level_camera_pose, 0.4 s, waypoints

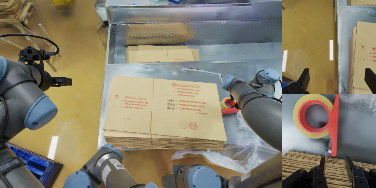R 586 894 433, -10 99 -2, 17 0 -99, 35. L -340 529 348, -3 88 47, 100 0 5, 87. Camera 1047, 0 87 50, 100 0 0
R647724358490599498517500401035 L415632337497588547600500505087

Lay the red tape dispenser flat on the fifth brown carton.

R645754358499600500513500401058
